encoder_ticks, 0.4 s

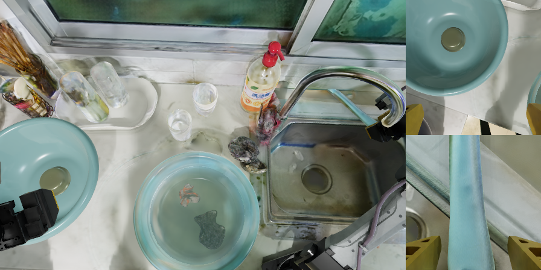R joints -62 140 114 -59 -27 -81, 298 -623 14, 45 16 -88, 34 -94 0, 55. L joints 14 77 98 -85 6 12, 271 279 306, 45 1 -89, 1 -100 0, 86. Camera 140 0 754, 35 -12 -93, -29 -96 1
1344,3644,3344,1372,1737,1129,55,2202,2926,3164,1081,2119,2188,86

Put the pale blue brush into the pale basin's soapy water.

1347,3642,3335,1373,1742,1135,39,2202,2926,3164,1081,2119,2188,86
